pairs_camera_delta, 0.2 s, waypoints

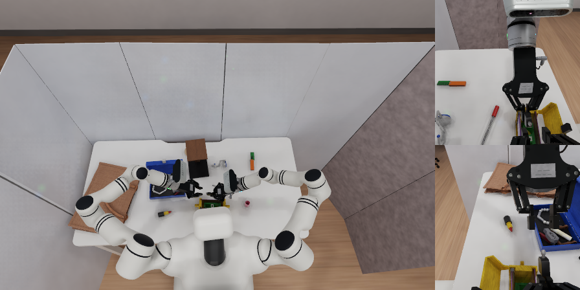R -24 241 1272, -72 35 60, -3 -88 48, 4. L -83 215 1222, 69 33 65, 3 87 -49, 25. Camera 1395, 2 -49 -87

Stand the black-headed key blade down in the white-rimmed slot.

R: position x=+0 y=+0 z=+0 grip=-4 | L: position x=+6 y=+2 z=+3 rotation rx=+0.0 ry=+0.5 rz=-0.4 grip=-1
